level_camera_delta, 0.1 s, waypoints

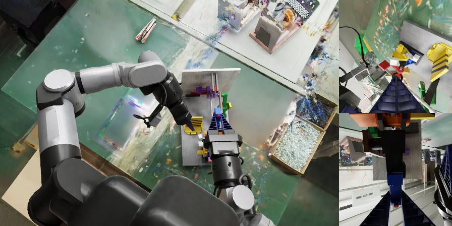R 160 868 243, -3 33 94, -100 0 -4, 20. L 80 938 213, 43 73 -54, -19 65 73, 0. Camera 1130, 0 96 28, 100 0 0

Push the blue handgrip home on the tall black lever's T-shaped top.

R500500500499500500480 L517505488511513497500
